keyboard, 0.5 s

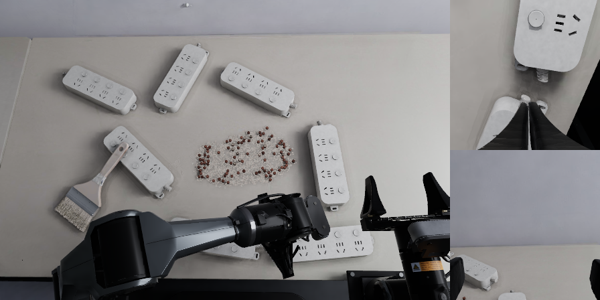R 290 625 181, -7 1 100, 99 9 7, 100. L 78 788 105, 2 100 1, 27 0 -96, 0. Camera 875, -3 93 36, 100 3 0

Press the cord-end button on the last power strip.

L> a57 f8 s10 q1 j1
